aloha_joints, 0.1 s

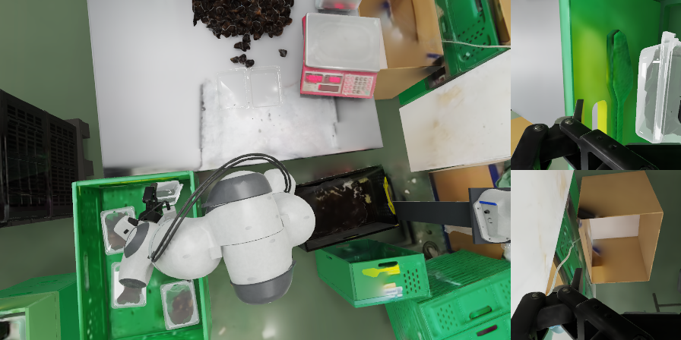R joints 3 -63 9 -161 4 126 7, 346 -446 395, 46 0 -89, 1 100 1, 88. L joints 67 -2 35 -156 -56 125 53, 65 863 115, 70 -1 -71, -71 -6 -70, 87. Camera 37 617 1165, 10 -9 -99, -1 -100 9
[1.178, -0.040, 0.617, -2.715, -0.976, 2.181, 0.926, 0.99, 0.048, -1.104, 0.157, -2.805, 0.069, 2.191, 0.116, 1.00]

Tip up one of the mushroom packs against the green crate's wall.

[1.175, -0.061, 0.612, -2.717, -0.961, 2.181, 0.890, 1.00, 0.048, -1.104, 0.157, -2.805, 0.069, 2.191, 0.116, 1.00]
